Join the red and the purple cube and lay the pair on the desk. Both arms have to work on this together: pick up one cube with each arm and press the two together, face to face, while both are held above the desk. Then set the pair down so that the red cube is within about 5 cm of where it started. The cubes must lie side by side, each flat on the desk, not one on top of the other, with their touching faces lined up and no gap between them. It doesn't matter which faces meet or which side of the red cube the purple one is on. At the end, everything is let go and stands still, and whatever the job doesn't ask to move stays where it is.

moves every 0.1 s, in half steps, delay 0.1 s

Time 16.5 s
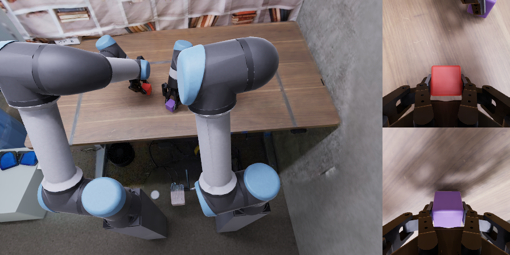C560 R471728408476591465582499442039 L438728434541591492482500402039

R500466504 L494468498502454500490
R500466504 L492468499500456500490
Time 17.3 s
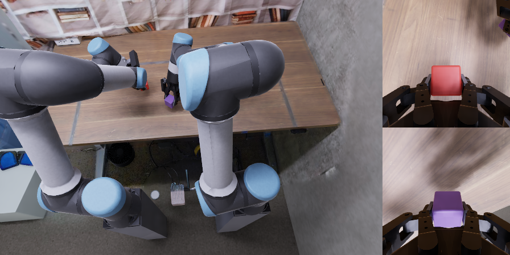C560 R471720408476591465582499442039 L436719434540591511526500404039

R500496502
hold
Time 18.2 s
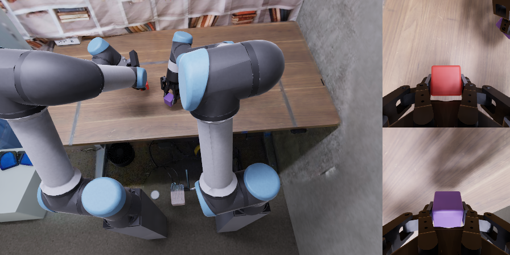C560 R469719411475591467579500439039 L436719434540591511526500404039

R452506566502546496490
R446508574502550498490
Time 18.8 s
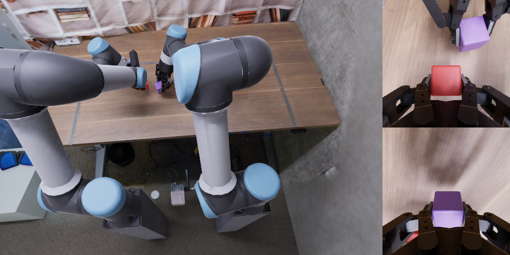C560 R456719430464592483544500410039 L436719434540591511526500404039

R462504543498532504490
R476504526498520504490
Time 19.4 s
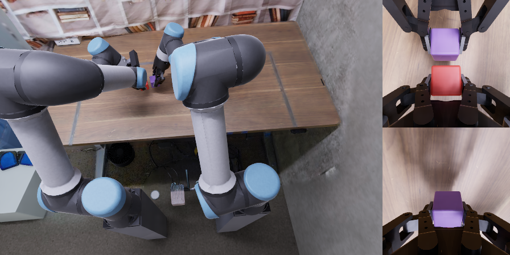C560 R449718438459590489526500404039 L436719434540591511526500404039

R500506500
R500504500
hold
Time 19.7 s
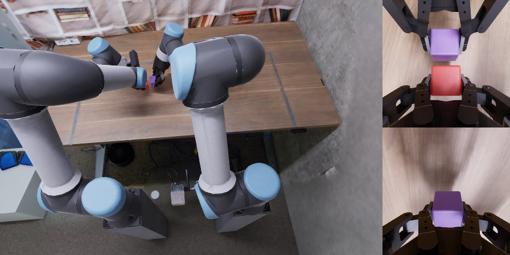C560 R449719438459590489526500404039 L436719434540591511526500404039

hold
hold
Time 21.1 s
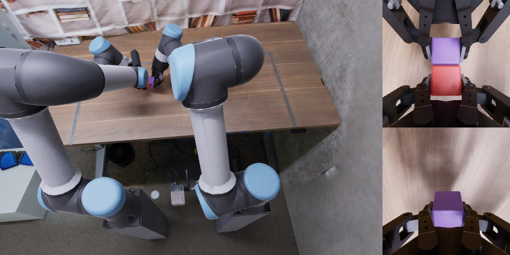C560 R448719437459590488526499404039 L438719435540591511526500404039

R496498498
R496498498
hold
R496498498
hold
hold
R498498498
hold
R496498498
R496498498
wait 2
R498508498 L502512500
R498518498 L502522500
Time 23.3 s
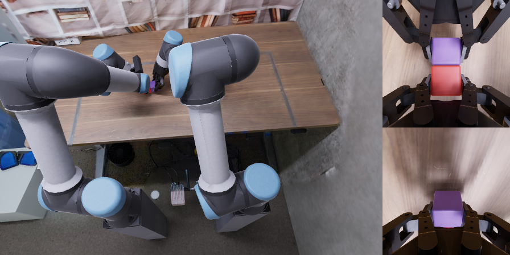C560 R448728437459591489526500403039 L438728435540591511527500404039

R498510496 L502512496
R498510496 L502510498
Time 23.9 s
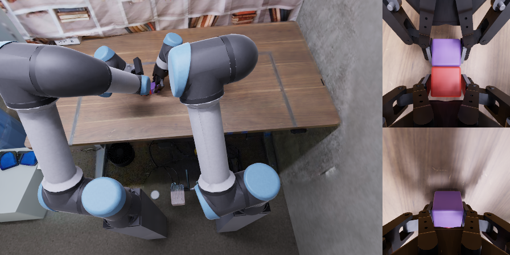C560 R447730437459590489526500404039 L438730435540591512527500404052

R498512498 L500498498500500500514
R498512498 L498496498
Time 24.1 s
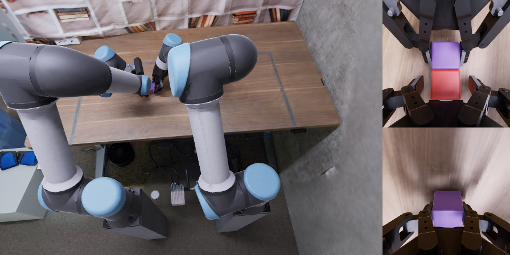C560 R447730437459590489526500404039 L438730435540591511527500404071

R500510498 L498496498
R500508498 L498494500
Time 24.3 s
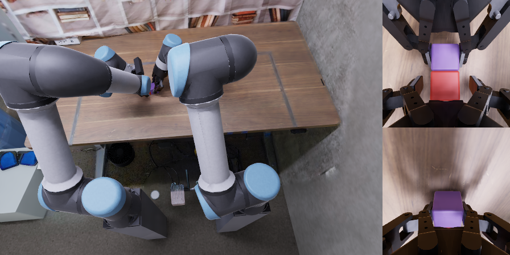C560 R446731437459590489526500404039 L438730435540591511526500404072

R502508496 L498494500
R502508496 L498494500
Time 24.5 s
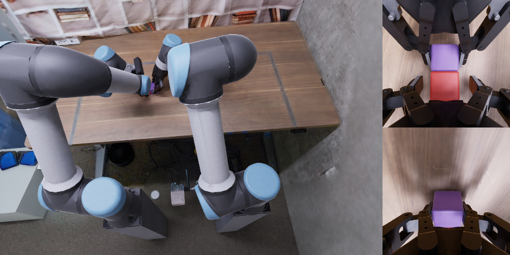C560 R446731437459590489526500404039 L438729435540591511526500404072

R502506496500500498533 L498494500
R502506496500500498533 L498494500
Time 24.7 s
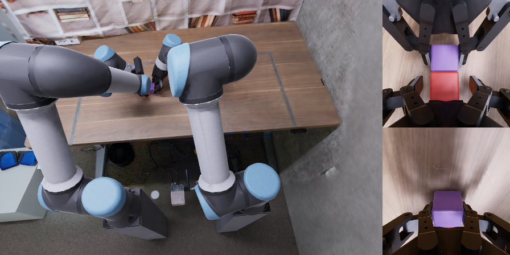C560 R446731437459590489526500404039 L438729435540591511526500404072

R502504496498500498533 L498492500
R502502498498500500525 L498492500
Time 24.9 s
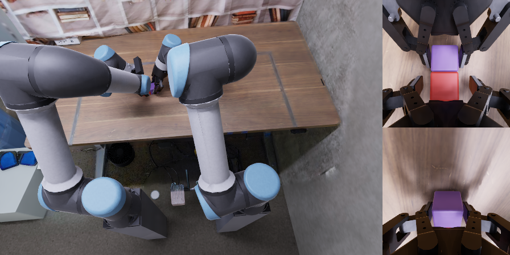C560 R446731436459591489526500404052 L438729435540591511526500404072

R502492500500500500513 L498492500
R502486500 L498494502
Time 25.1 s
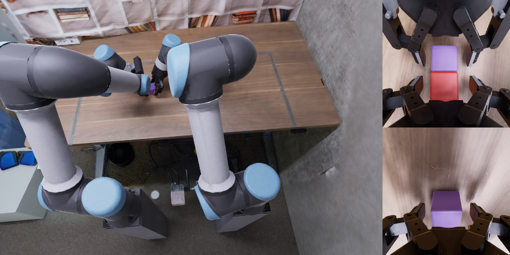C560 R446731436459591488526500404071 L438728435540591511526500404072

R506478501 L496486502
R508474501 L492478499
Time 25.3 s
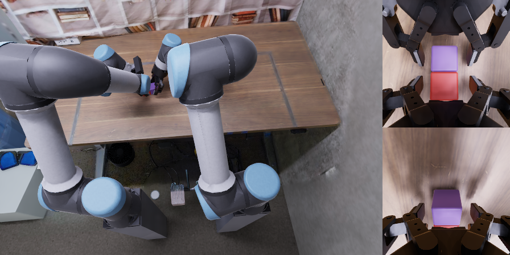C560 R446730436459590489526500404072 L438728435540591511526500404072

R510470503 L488472499
R512470505 L486474499
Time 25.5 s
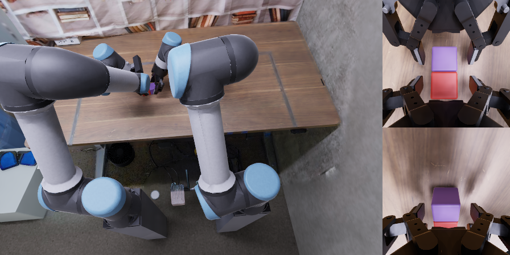C560 R447728436459590488527500404072 L438726434540591511526500404072

R515470507 L484476499
R517470509 L482476497
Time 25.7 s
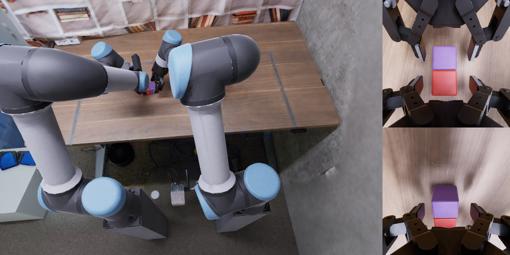C560 R447725436459591488527500404072 L437724434540591511526500404072

R517470509 L480476498
R517470509 L480476498
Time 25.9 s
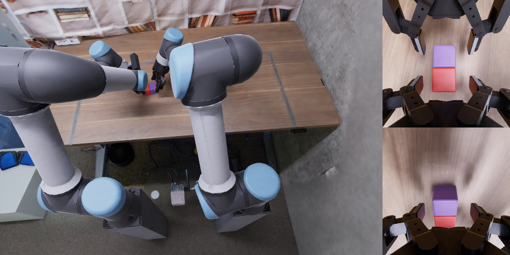C560 R449723436459591488527499404072 L436722434540591511526500404072

R519470510 L480476498
R521470510 L482476497
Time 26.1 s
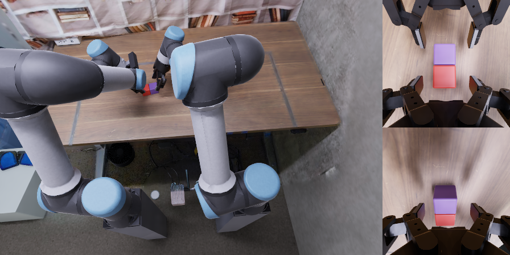C560 R450721437459591488527499404072 L434721433540591511526500404072

R515478507 L486482499
R507486507 L492490501
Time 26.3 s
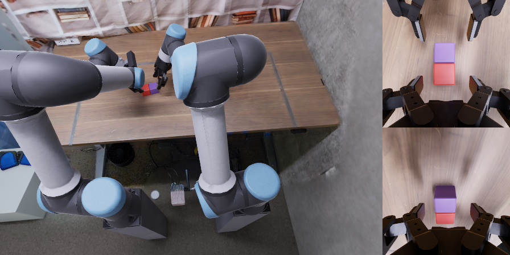C560 R452719437459591488527499404072 L433719433540591511526500404072

R502492504 L494496501
R502494504 L496496502
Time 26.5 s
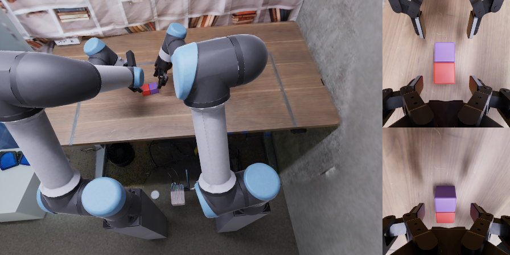C560 R452719437459591488527500404072 L433718433540591511526500404072

R504494504 L496496502
R504494504 L498498502
R502496502
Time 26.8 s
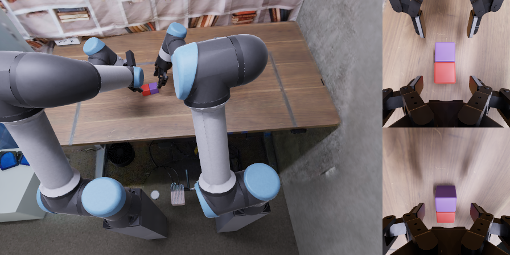C560 R452718438459591489526500404072 L433718433540591511526500404072

hold
hold
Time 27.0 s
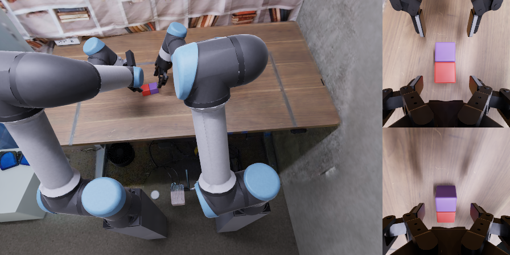C560 R452718438459591489526500404072 L433718433540591511527500404072

hold
hold
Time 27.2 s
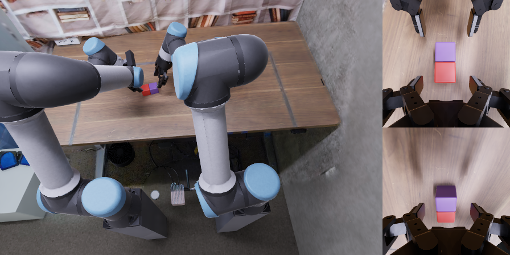C560 R452718438459591489526500404072 L433718433540591511527500404072

hold
hold
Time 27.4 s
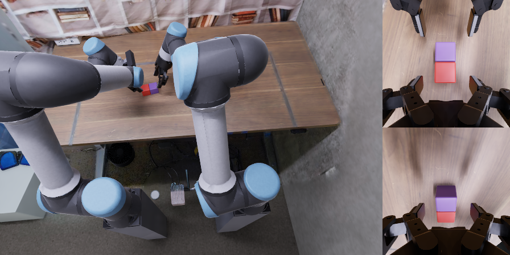C560 R452718438459591489526500404072 L433718433540591511527500404072

hold
hold
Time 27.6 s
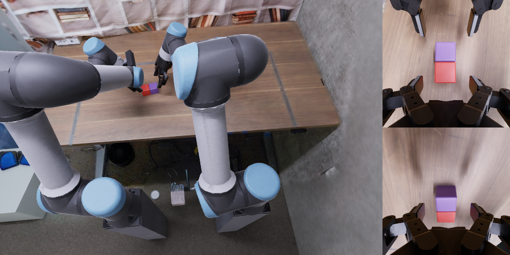C560 R452718438459591489526500404072 L433718433540591511527500404072

hold
hold
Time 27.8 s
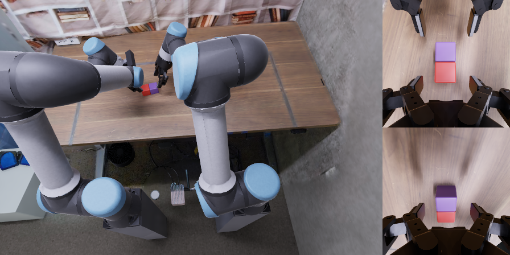C560 R452718438459591489526500404072 L432718433540591511527500404072

hold
hold
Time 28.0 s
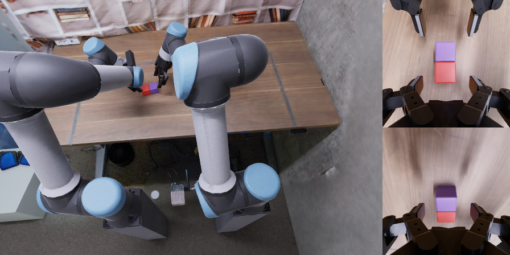C560 R452718438459591489526500404072 L432718433540591511527500404072

done
